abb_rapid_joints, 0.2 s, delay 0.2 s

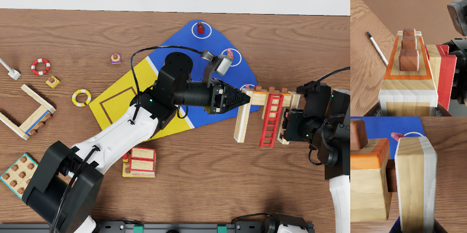R joints -8 59 59 -53 -12 -2, 274 -258 229, 63 10 -77, 0 -99 -13, 16. L joints -37 100 66 20 53 -40, 304 -136 264, 0 -99 -14, -63 -11 77, 31. Camera 15 40 893, 36 -3 -93, 0 -100 3
T_ROB_R: MoveAbsJ [-8.4,59.0,58.8,-52.6,-12.1,-2.3], vmax, fine, tool0;
T_ROB_R: g_MoveTo 15.5;
T_ROB_L: MoveAbsJ [-36.9,100.1,66.3,20.2,53.4,-39.9], vmax, fine, tool0;
T_ROB_L: g_MoveTo 31.0;

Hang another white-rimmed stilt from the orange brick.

T_ROB_R: MoveAbsJ [-5.0,58.9,59.5,-53.0,-18.8,-3.1], vmax, fine, tool0;
T_ROB_R: g_MoveTo 10.3;
T_ROB_L: MoveAbsJ [-38.7,100.7,66.5,19.8,52.9,-39.3], vmax, fine, tool0;
T_ROB_L: g_MoveTo 26.5;
